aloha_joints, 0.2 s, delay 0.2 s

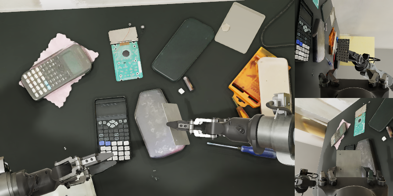R joints 14 23 -101 105 120 -4 -22, 354 -81 103, 25 82 -51, 18 -56 -81, 65. L joints 170 47 -53 -90 -147 -8 73, 279 66 137, 27 -96 -1, 4 0 100, 78. Camera 115 -1 1092, 29 -2 -96, -5 -100 0
[2.976, 0.815, -0.919, -1.564, -2.573, -0.134, 1.274, 0.87, 0.238, 0.404, -1.754, 1.837, 2.101, -0.066, -0.377, 0.72]

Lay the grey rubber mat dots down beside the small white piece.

[2.977, 0.815, -0.919, -1.564, -2.572, -0.134, 1.273, 0.87, 0.434, 0.442, -1.766, 2.001, 1.967, -0.169, 0.187, 0.64]
